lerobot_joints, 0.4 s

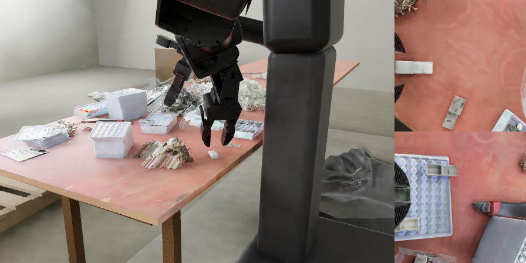R joints -16 -17 32 -103 -68 69 -49, 408 -42 91, 41 19 -89, 33 -94 -5, 17. L joints 10 60 -50 -137 45 52 27, 148 128 51, 26 -31 -91, -76 -65 0, 34. Camera -284 979 391, 47 -82 -31, -87 -50 0
{"right_j1.pos": -15.7, "right_j2.pos": -16.6, "right_j3.pos": 32.0, "right_j4.pos": -103.4, "right_j5.pos": -68.1, "right_j6.pos": 69.4, "right_j7.pos": -49.0, "right_grip.pos": 18, "left_j1.pos": 10.2, "left_j2.pos": 59.9, "left_j3.pos": -50.3, "left_j4.pos": -136.9, "left_j5.pos": 44.6, "left_j6.pos": 51.6, "left_j7.pos": 26.8, "left_grip.pos": 36}

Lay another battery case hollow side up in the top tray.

{"right_j1.pos": -16.5, "right_j2.pos": -16.7, "right_j3.pos": 33.4, "right_j4.pos": -101.3, "right_j5.pos": -65.8, "right_j6.pos": 67.6, "right_j7.pos": -46.5, "right_grip.pos": 12, "left_j1.pos": 9.8, "left_j2.pos": 58.6, "left_j3.pos": -50.7, "left_j4.pos": -135.4, "left_j5.pos": 43.5, "left_j6.pos": 51.9, "left_j7.pos": 26.2, "left_grip.pos": 36}
